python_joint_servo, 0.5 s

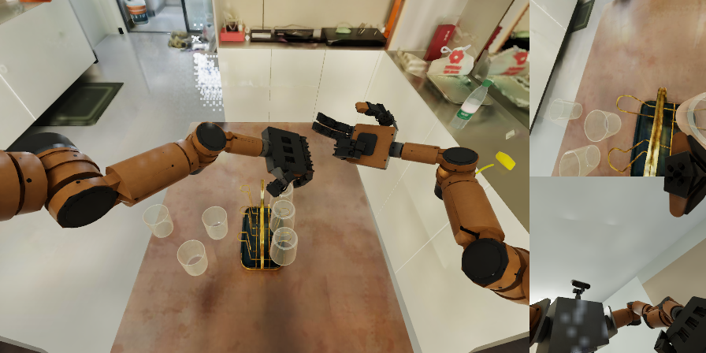R joints 129 -84 -45 -52 55 69 50, 714 -239 375, -16 61 77, -4 -79 62, 106, tips -93 -59 160, -143 -171 149, -120 -193 145, -37 -90 42, -19 -109 36. L joints -145 -100 -76 27 -67 -33 -89, 617 -57 183, 4 40 -92, 80 -56 -20, 86, tips -95 66 156, -129 157 154, -105 178 152, -37 90 42, -19 109 34. Torso joints 625. Base. Head 0 49. Camera 99 3 799, 67 -2 -74, -1 -100 2
right.servo_j([2.250, -1.464, -0.777, -0.912, 0.965, 1.200, 0.878])
right.gripper.move(0.106)
right.move_thumb(-0.093, -0.059, 0.160)
right.move_index(-0.143, -0.171, 0.149)
right.move_middle(-0.120, -0.193, 0.145)
right.move_ring(-0.037, -0.090, 0.042)
right.move_little(-0.019, -0.109, 0.036)
left.servo_j([-2.527, -1.737, -1.320, 0.475, -1.168, -0.572, -1.560])
left.gripper.move(0.086)
left.move_thumb(-0.095, 0.066, 0.156)
left.move_index(-0.129, 0.157, 0.154)
left.move_middle(-0.105, 0.178, 0.152)
left.move_ring(-0.037, 0.090, 0.042)
left.move_little(-0.019, 0.109, 0.034)
torso.move(0.625)
base.move(0.000, 0.000, 0.000)
head.move(0.000, 0.848)

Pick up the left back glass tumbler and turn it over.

right.move_thumb(-0.092, -0.059, 0.161)
right.move_ring(-0.038, -0.091, 0.042)
left.servo_j([-2.552, -1.700, -1.251, 0.564, -1.117, -0.612, -1.726])
left.gripper.move(0.105)
left.move_thumb(-0.095, 0.061, 0.159)
left.move_index(-0.144, 0.173, 0.148)
left.move_middle(-0.120, 0.195, 0.145)
left.move_ring(-0.037, 0.091, 0.043)
left.move_little(-0.018, 0.109, 0.035)
base.move(0.000, 0.000, -0.001)
head.move(0.000, 0.847)
